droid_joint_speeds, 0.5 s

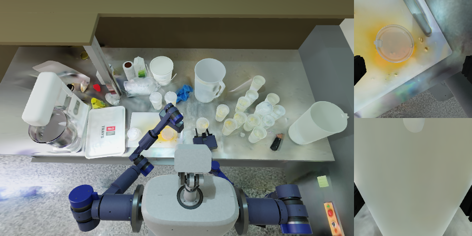R joints -74 82 47 -101 -79 34 81, 505 -112 45, 98 17 -9, 17 -98 0, 67. L joints 15 115 -54 -74 -19 124 -18, 467 83 158, 3 -4 -100, -57 -82 2, 81. Camera -3 37 1286, 43 2 -90, 2 -100 -1

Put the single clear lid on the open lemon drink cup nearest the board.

[0.00, 0.00, 0.00, 0.00, 0.00, 0.00, 0.00, 0.22, 0.09, -0.14, 0.08, -0.16, -0.10, 0.02, -0.14, 0.00]
